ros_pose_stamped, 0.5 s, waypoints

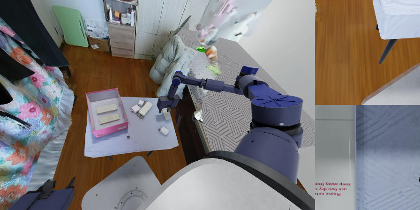R 403 -499 60, -13 4 -99, 34 94 -1, 71. L 347 160 117, 54 -34 -77, -53 -85 1, 82. Base. Head -40 62. Camera 204 -47 746, 32 -51 -80, -59 -76 25
right_pose: {position: {x: 0.4031, y: -0.4993, z: 0.0602}, orientation: {x: -0.170, y: -0.983, z: -0.008, w: 0.070}}
right_gripper: {position: 0.0710}
left_pose: {position: {x: 0.3465, y: 0.1601, z: 0.1175}, orientation: {x: 0.905, y: -0.257, z: 0.326, w: 0.096}}
left_gripper: {position: 0.0820}
base: {forward: 0.0000, left: 0.0000, turn_left: 0.000}
head: {pan: -0.698, tilt: 1.081}

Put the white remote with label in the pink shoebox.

right_pose: {position: {x: 0.3951, y: -0.5271, z: 0.0732}, orientation: {x: -0.166, y: -0.984, z: -0.007, w: 0.070}}
right_gripper: {position: 0.0718}
left_pose: {position: {x: 0.3467, y: 0.1600, z: 0.1177}, orientation: {x: 0.905, y: -0.257, z: 0.326, w: 0.096}}
base: {forward: 0.0000, left: 0.0000, turn_left: -0.001}
head: {pan: -0.699, tilt: 1.080}
